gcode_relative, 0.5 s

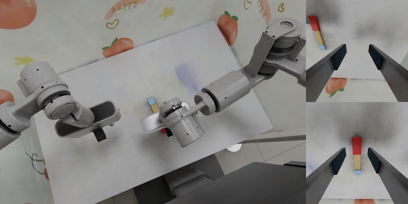R 288 -4 72, 0 0 -100, 0 100 0, 49. L 355 202 164, 0 -1 -100, -1 100 -1, 50. Camera 216 73 833, 22 -9 -97, -39 -92 0

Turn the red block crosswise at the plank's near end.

T1 G91 G1 X-0.2 Y1.2 Z-15.2 A0.0 B0.0 C0.0 S49.0
T2 G91 G1 X0.0 Y0.0 Z0.0 A0.0 B0.0 C0.0 S49.2
